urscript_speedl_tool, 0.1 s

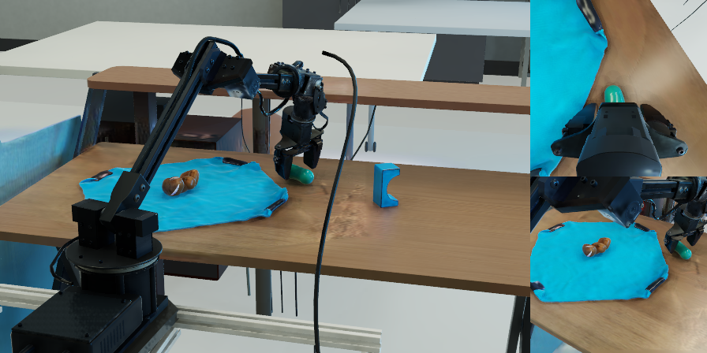R 52 429 1311, -9 95 30, 77 -12 63, 51. Camera 453, 0 32 95, 100 0 0

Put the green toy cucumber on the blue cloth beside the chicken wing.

speedl(in_tool([0.000, 0.000, 0.000, 0.00, 0.00, 0.00]), a=5)
rq_move(204)
